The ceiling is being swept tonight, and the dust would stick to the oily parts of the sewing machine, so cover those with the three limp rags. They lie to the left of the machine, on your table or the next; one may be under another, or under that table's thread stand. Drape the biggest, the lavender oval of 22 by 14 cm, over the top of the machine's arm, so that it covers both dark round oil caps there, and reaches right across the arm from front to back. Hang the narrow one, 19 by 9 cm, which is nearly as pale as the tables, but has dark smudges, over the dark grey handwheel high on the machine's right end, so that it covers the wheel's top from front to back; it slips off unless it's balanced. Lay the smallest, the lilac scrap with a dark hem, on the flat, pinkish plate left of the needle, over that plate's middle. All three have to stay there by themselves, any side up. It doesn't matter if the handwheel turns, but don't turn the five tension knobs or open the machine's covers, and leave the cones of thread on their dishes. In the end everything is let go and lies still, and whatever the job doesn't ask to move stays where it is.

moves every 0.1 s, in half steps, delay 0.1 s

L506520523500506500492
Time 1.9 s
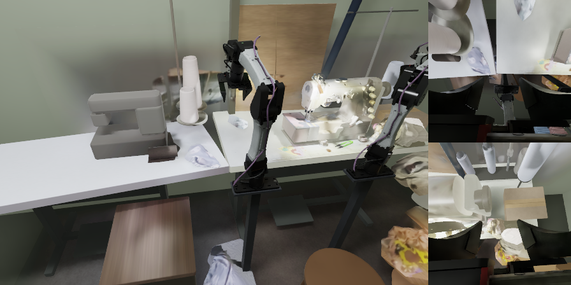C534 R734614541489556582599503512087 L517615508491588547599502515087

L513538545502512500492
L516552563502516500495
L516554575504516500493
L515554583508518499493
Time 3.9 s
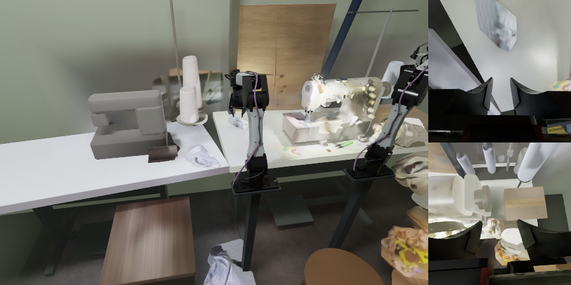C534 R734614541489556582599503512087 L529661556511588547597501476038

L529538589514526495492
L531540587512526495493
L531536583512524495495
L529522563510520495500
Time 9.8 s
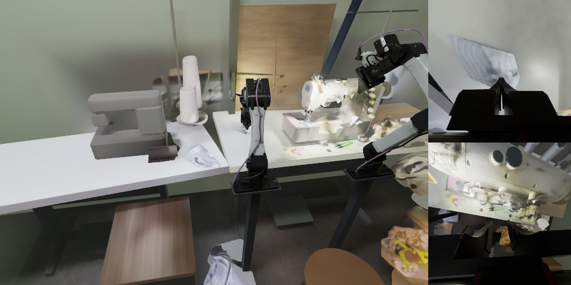C534 R661608512483573566590484542036 L545685558510586550599496486000

R468526479495500492500 L510518398474464503500
R445534475493488491500 L516518382472460503500
R466524483495496492500 L512518400474468503500
R469524487495498492500 L510516400474466503500
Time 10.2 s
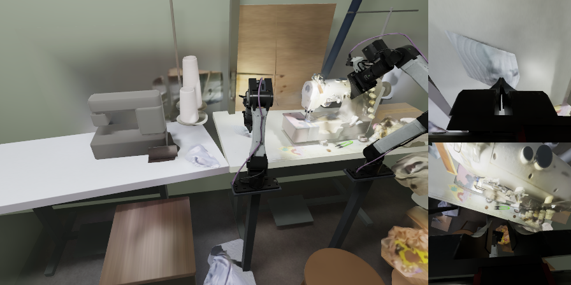C534 R652612508478575562585483551036 L549685549505588547600494500000

R459530488493494491500 L507516395472464503500
R438538484491484489500 L511516376470462503500
R457530490493490493500 L507514393470470505500
R455526493495492494500 L507514391470468505500
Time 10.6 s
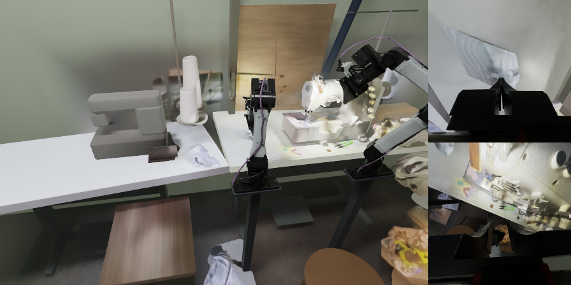C534 R643617505476581554578482560036 L552685540501590544599492514000

R445526494498488496500 L507512389470464505500
R427526489498480496500 L509512372470460505500
R443522498500488498500 L503512389470468505500
R439522498498488498500 L501512391472468505500
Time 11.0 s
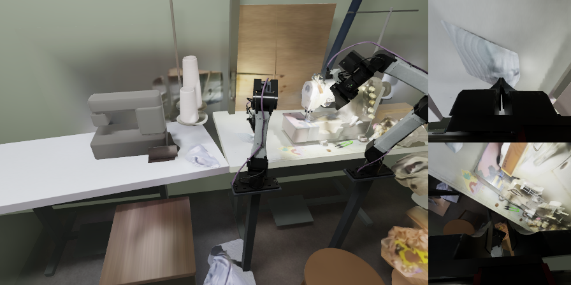C534 R634623502475584548570482569036 L556685530497592538596492528000

R433522495498484500500 L501510389473464507500
R419530490496478500500 L505510373471462507500
R435522493496484502500 L501510389473470507500
R435526493494486503500 L497506390473468507500
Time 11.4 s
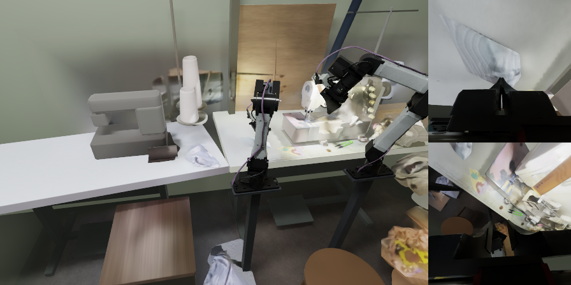C534 R625627501473586543563482576036 L560685520494594532591492540000

R429530491490488503500 L497502388473464509500
R422534488490486503500 L498500382473464509500
R419540490486492503500 L490470403475474511500
R419540492485498508500 L479438432481482510500
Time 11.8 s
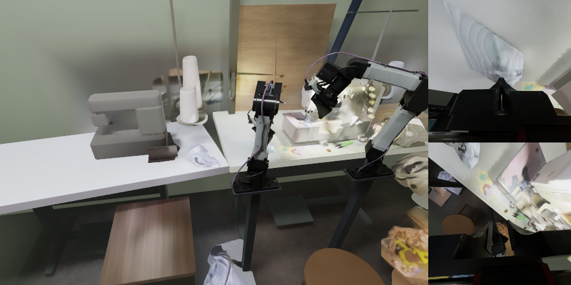C534 R616633500473589537558485580036 L562685509492597523585495552000

R429534493487502507500 L474426458489488509500
R429536495485508510500 L451422477499504508514
R429536495483514512500 L428432481503518506507
R435530497485514514500 L419448476501524506505
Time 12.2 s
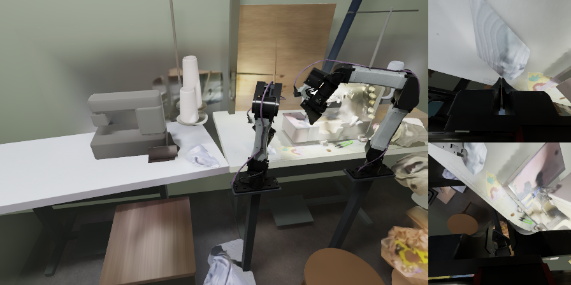C534 R607641500474592530560490580036 L558678504490598518585499553009

R436532499483520514500 L415458473499532506500
R438530500483524514500 L416468466496542504500
R440532504483526514500 L416472462496544504500
R440534506481530514500 L413474459496546504509
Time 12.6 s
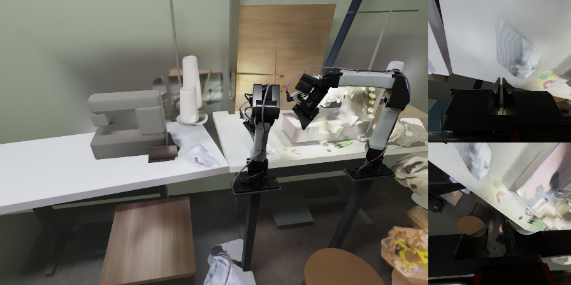C534 R600649500476594525567497574036 L544673503491597520591500542005

R439532508481532514500 L417474456494550503509
R441530510481534514500 L422476460494548503506
R441532514481536514500 L422476460494550503505
R443532516481538514500 L420472464498552502505
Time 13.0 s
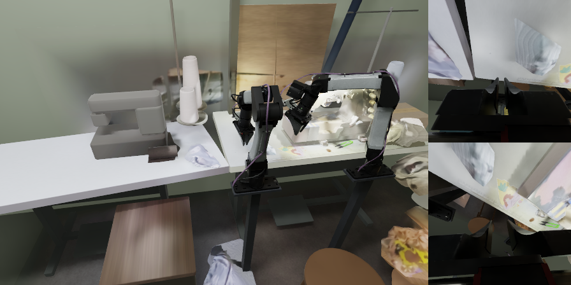C534 R594656500477595520577505564036 L530672499494598519597501525014

R443528516483536514500 L422468468500550502500
R441530516481536514500 L421468474502550504506
R441532514481538514500 L420466480502550504506
R443532514481536512500 L420468484503548506500
